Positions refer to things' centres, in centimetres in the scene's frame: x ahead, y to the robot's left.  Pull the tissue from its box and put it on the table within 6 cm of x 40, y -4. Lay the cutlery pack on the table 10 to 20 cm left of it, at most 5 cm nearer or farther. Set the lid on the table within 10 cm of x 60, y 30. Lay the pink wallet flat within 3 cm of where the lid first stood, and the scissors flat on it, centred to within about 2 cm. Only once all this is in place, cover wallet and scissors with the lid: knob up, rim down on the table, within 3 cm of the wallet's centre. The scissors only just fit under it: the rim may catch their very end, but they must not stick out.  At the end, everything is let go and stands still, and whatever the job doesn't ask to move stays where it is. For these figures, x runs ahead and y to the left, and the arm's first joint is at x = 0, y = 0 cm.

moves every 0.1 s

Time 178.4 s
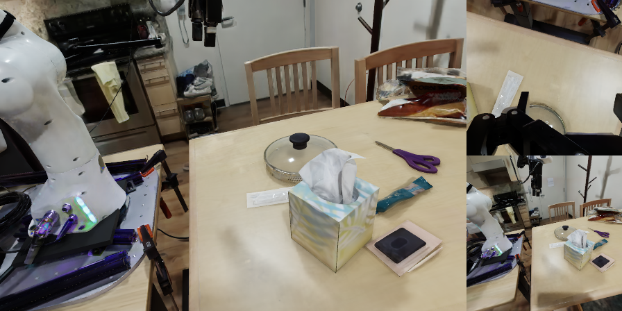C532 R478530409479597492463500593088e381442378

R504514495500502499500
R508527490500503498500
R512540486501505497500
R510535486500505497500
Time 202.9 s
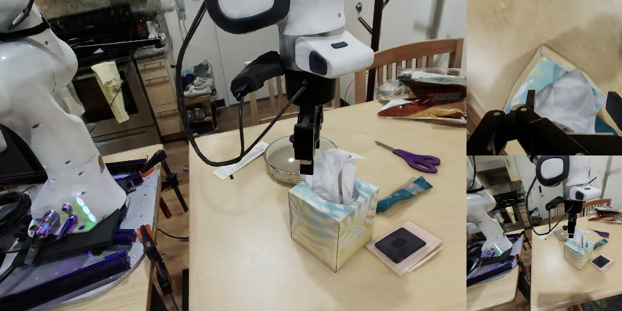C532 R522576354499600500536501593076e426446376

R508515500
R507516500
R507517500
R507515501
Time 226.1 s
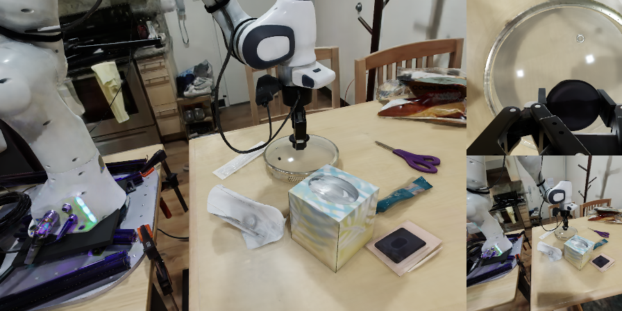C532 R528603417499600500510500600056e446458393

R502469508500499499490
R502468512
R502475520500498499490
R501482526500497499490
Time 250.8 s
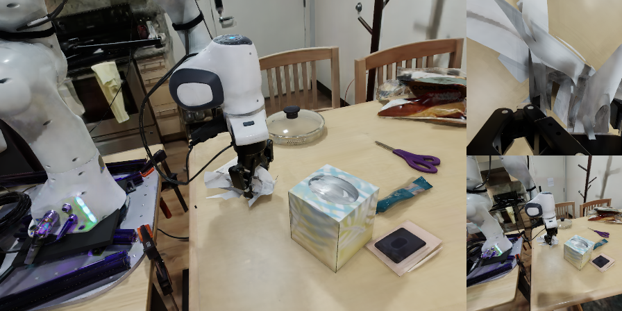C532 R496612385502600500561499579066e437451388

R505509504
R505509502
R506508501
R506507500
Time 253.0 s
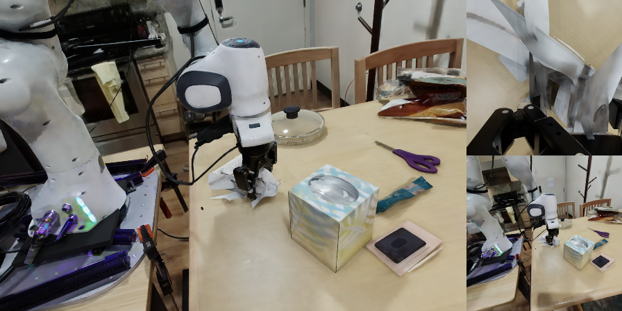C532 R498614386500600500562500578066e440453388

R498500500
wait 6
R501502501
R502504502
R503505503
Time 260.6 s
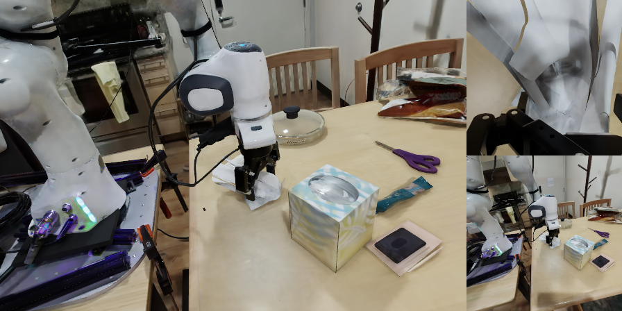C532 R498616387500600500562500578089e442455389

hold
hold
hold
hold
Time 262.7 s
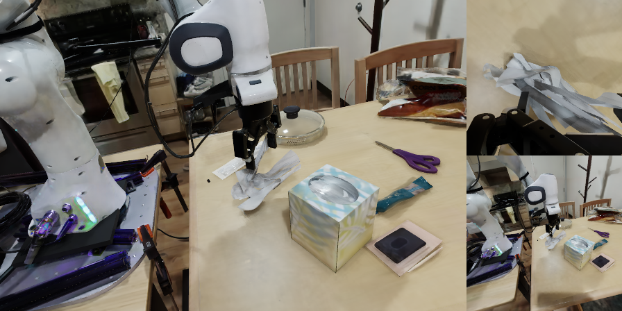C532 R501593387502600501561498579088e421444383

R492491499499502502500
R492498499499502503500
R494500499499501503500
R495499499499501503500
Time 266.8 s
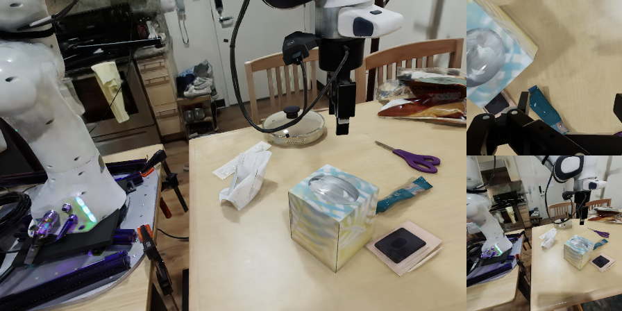C532 R542574377499600497513503599088e438452387

R543525499503488500500
R544526498503487500500
R538522499504489500500
R534523495504490500500
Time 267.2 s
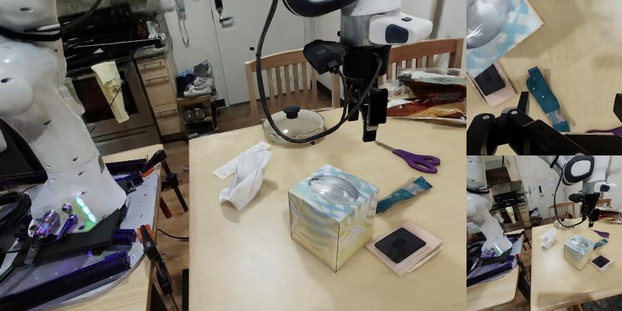C532 R552578375500600496503504600088e447458387

R531523491504490501500
R526522485504489501500
R523522481504489500500
R518523473505487500500
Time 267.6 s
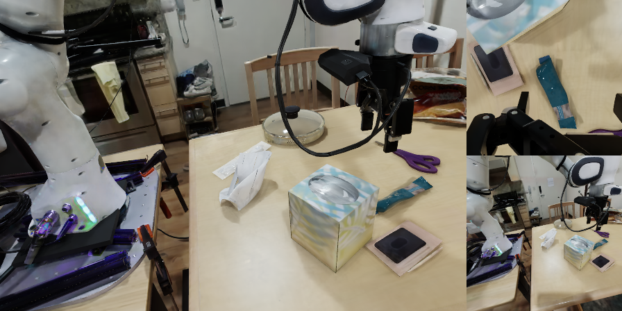C532 R558581368500600495493505600088e453463386

R513523467505486500500
R509522469505487500500
R508522467505487500500
R507522467505486499500
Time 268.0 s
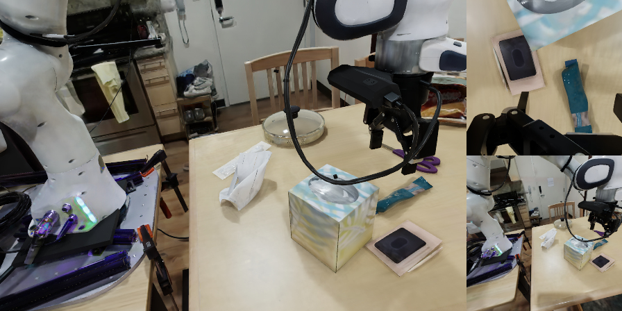C532 R559585356499600496481504598088e456466381

R507522465505485499500
R508519475504488499500
R509521476504489498500
R509524476504488498500
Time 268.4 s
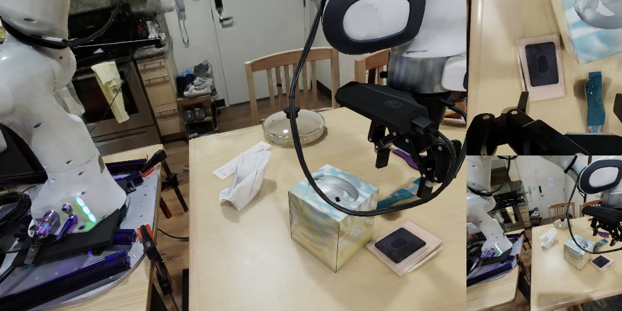C532 R558588345498600496471503596088e458468377

R509529478504487498500
R510533479504488498500
R511539485504489497500
R512544491504489496500
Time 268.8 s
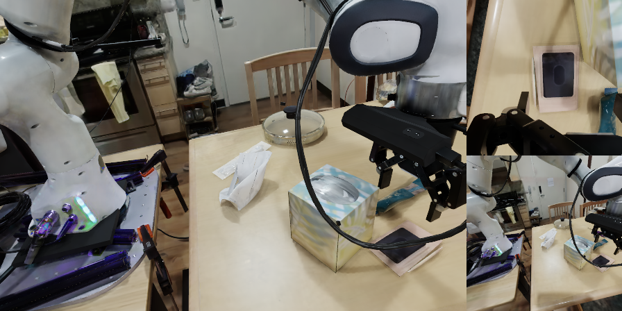C532 R558594338496600497461502592088e461472373

R512537497504492496500
R512536501503494496500
R512533503503496496500
R512531503503497496500
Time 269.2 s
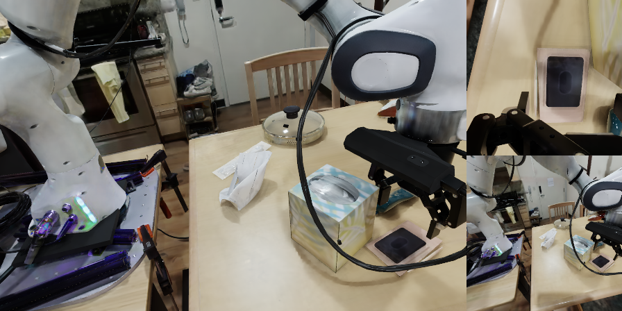C532 R558601337496600497457501590088e463476372

R511530503503498496500
R510527502504499496500
R510525502504499496500
R510523502504499495500
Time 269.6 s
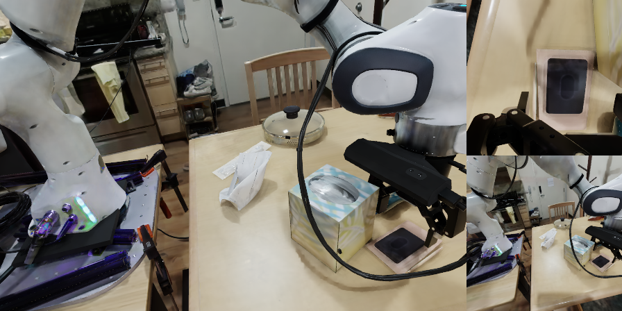C532 R558606337496600496456501590088e465479371

R510522503504499495500
R510522503504499495500
R509521503504499496500
R509518503504498496500
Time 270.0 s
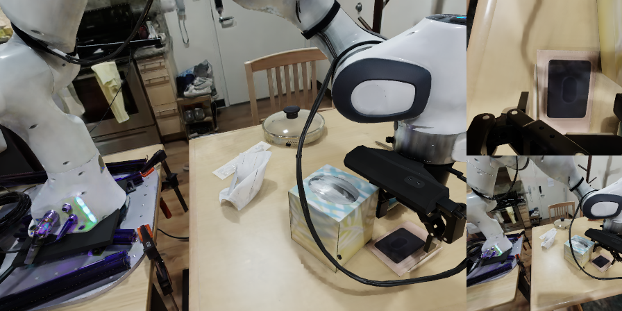C532 R558610337496600497457501590088e466480371

R510515503504498496500
R510513503504499495500
R509512503504499495500
R508512504504499496500
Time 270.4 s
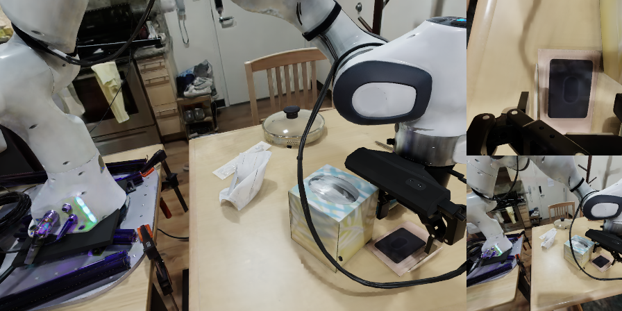C532 R559610337497600497456501590088e467481371

R508512504504499496500
R506511502503499497500
R505508501
R503504500
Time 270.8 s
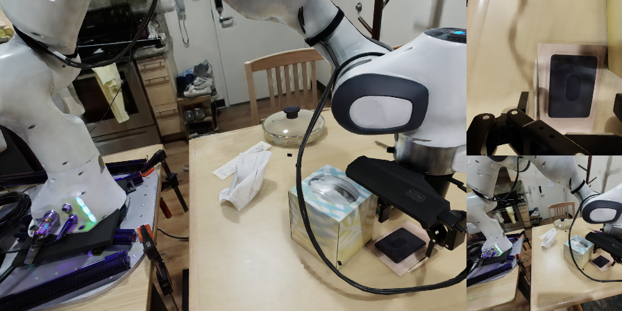C532 R560613337499600500456500590088e467483369

R502500501
R501498501
R500498501
hold
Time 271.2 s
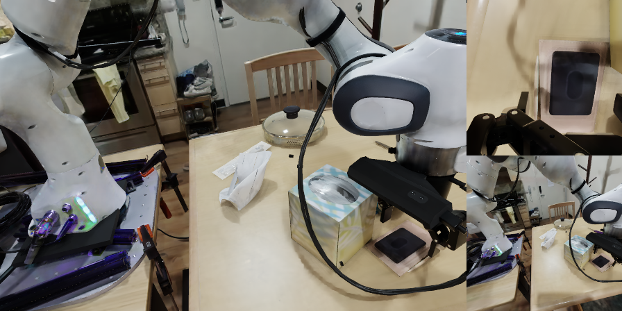C532 R561613337500600500455500589088e468483369

R498499500
R498499500
R498499500
R498499500
R498499500
R498499500
R498499500
R498499500
R498499500
R498499500
R498499500
R498499500
R500501502
R501504503
R503506504
R505508505
R506509505
R507512504
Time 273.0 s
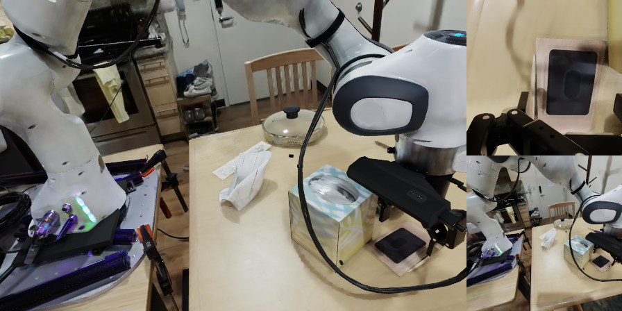C532 R561614338500600500455500589088e468483369

R508513503
R509514502
R510515502
R511515502
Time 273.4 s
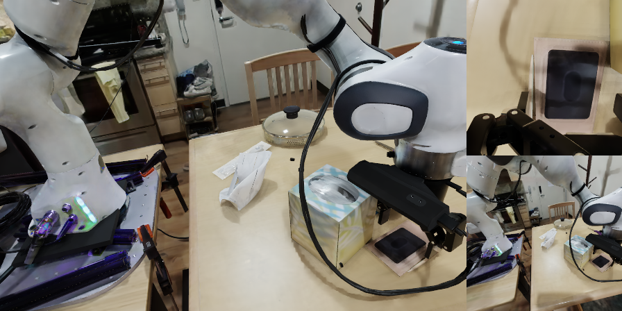C532 R561617339499600500454499589088e469485370

R510515502
R510515502
R510515502
R510515501
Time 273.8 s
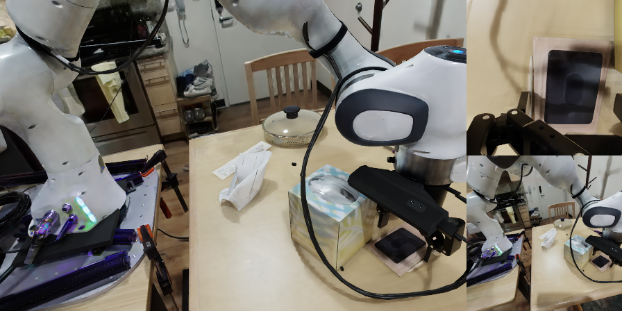C532 R561619339498600500454499589088e470487369

R510516501499502498500
R510514501499502498500
R510512501499502498500
R511510501500503497500
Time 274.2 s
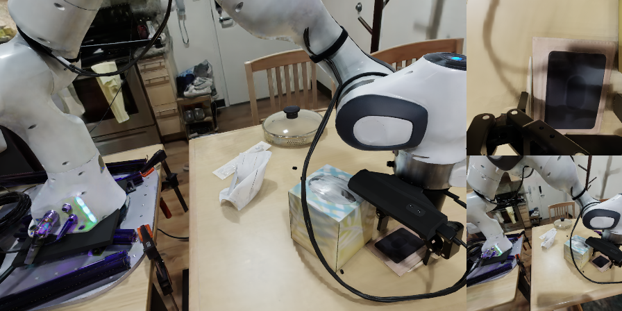C532 R561621339498600500454499589089e470489369

R500500500500500500500
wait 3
R500496500
R500493500
R500493500
R499494500
R498496500
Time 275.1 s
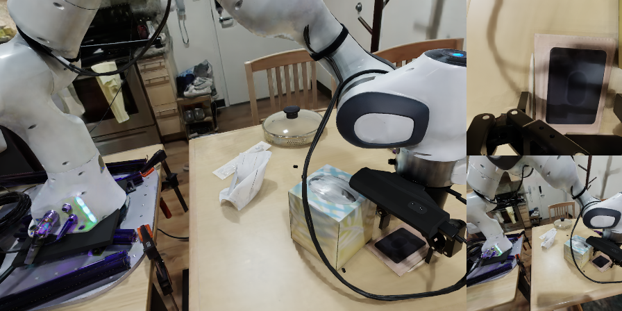C532 R562620339499600500454499589089e470488369

R497497500
R497498500
R497498500
R497498500
R498498500
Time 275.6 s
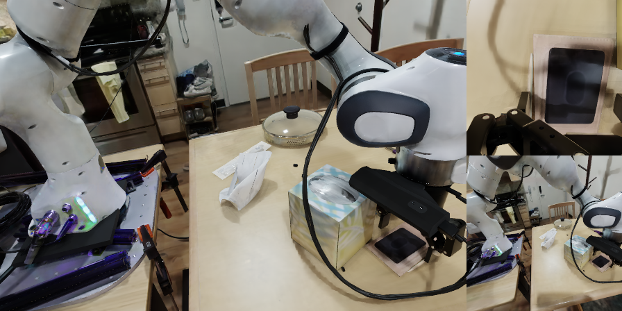C532 R562620339498600500454499589089e470488369

R498499500
hold
hold
hold
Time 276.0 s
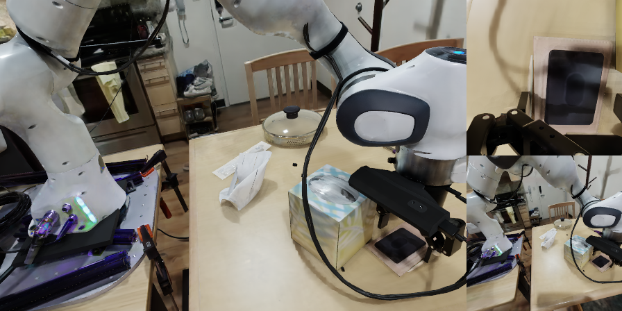C532 R561620339498600500453499589089e470488369

hold
hold
R501500500500501500460
R501500500500501500460
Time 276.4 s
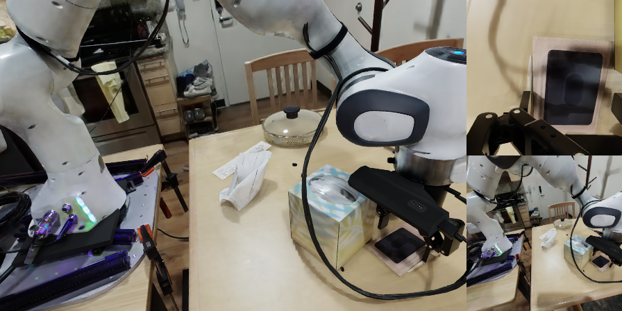C532 R561620339498600500453499588081e470487369

R501500500500501500460
R501500500500501500460
R501500500500500500460
R501500500500500500460
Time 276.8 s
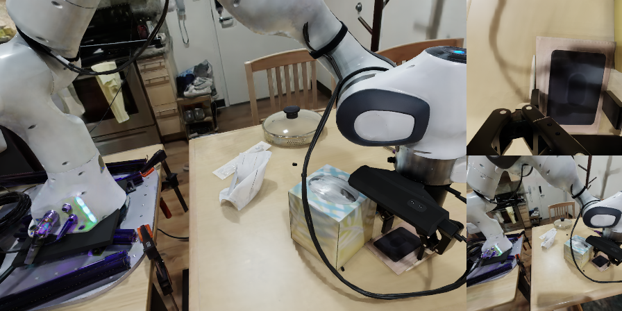C532 R561619339498600500454499589068e470487369

R500501500500500500460
R500501500500500500460
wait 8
R501490501
R502479503500501500490
R506473509500503500490
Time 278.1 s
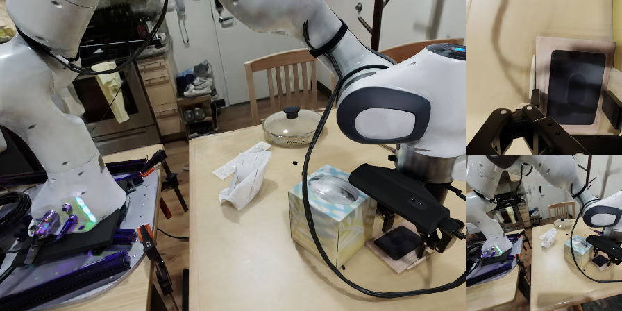C532 R562618340498600500455499589068e469487370

R508470514500504500490
R514471524500505500490
R519475532499507500490
R518481530499506500490
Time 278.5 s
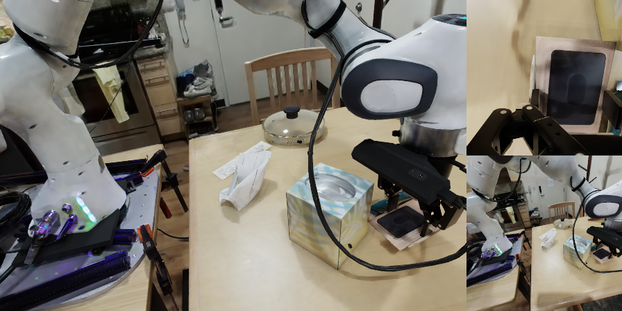C532 R565610346498600501460498592068e468483372

R521483532499506500490
R523484532499507500490
R526483533499508500490
R523486526498506500490
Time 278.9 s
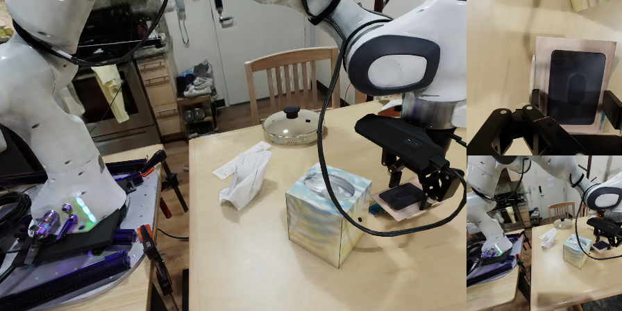C532 R570605357498600502467498594068e469483376

R524488527498506500490
R526489528498507500490
R527490529498507500490
R524490529498507500490
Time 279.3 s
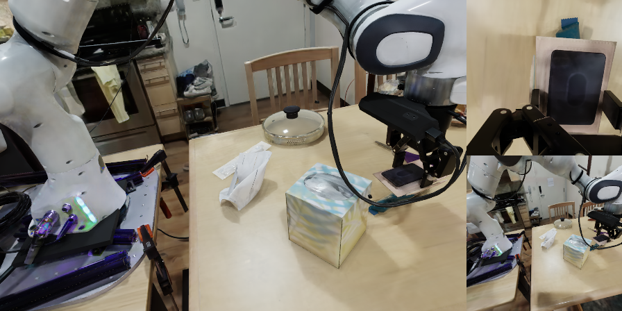C532 R575601367498600502474498596068e469484380

R520490528498506500490
R511489526498506500490
R504488525498505500490
R492485526498506500490
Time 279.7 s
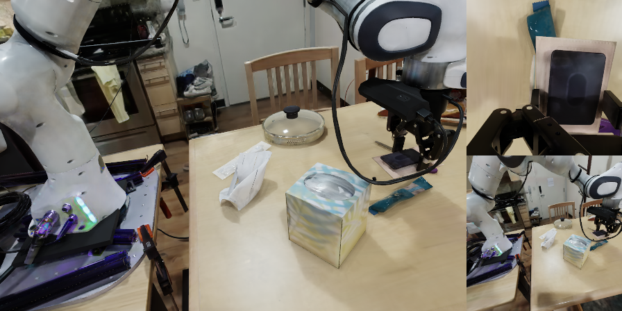C532 R578598376499600502480498598068e469484383

R481481527498507500490
R474478526498507500490
R469475527498508499490
R466474527498509499490
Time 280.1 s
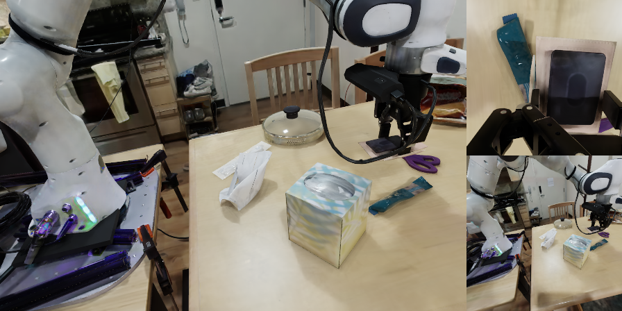C532 R572593385497600501487498599068e465478388

R464475527498509498490
R471480519498507498490
R471480519498507497490
R471480520499507497490
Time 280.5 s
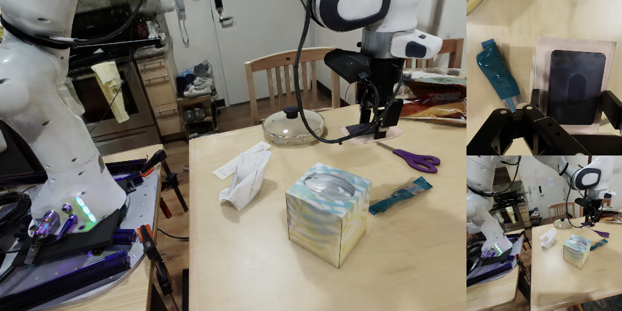C532 R564587393497600501495499600068e458470391

R469478523499508497490
R474481518499506497490
R474480519498507497490
R472479521498508496490
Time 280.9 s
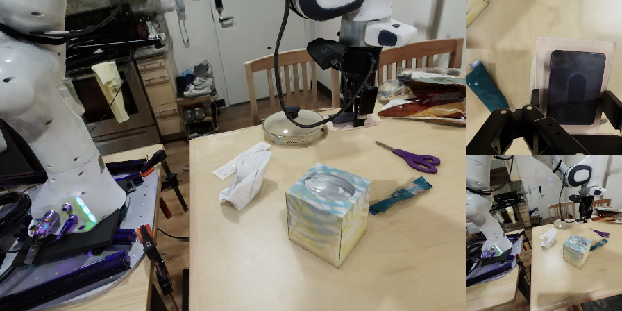C532 R557583400496600501501499600068e453464393

R470478524499508496490
R476481519499506496490
R475480520499507497490
R474479520499508497490
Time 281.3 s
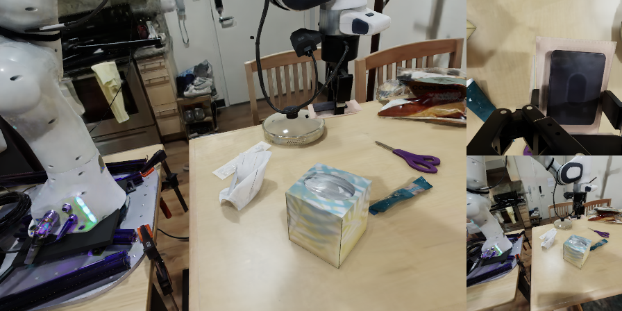C532 R548577409497600500509500600068e444457395

R471478524499509497490
R477481519500507497490
R478484517500506497490
R480487515500506497490
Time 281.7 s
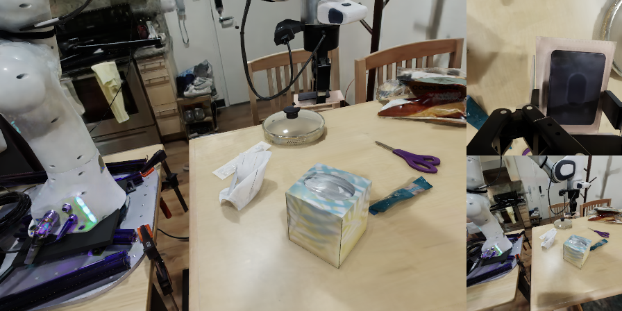C532 R540573416497600500516501599068e438453395

R483494512500505497490
R486500512500505497490
R491509508500505497490
R496517505500505497490
